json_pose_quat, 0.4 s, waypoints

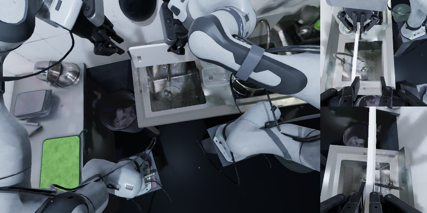R 413 -104 465, 27 38 -88, 96 -17 21, 10. L 387 72 607, -6 -43 -90, -98 20 -3, 40. Camera 18 3 1024, 29 2 -96, -32 -94 -12
{"right": {"position": [0.413, -0.104, 0.465], "rotation": [0.058, -0.730, -0.640, -0.234], "gripper": 0.010}, "left": {"position": [0.387, 0.072, 0.607], "rotation": [0.161, 0.616, -0.756, 0.151], "gripper": 0.040}}

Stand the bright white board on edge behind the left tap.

{"right": {"position": [0.478, -0.113, 0.483], "rotation": [-0.058, -0.730, -0.637, -0.243], "gripper": 0.000}, "left": {"position": [0.387, 0.115, 0.592], "rotation": [0.152, 0.616, -0.763, 0.129]}}
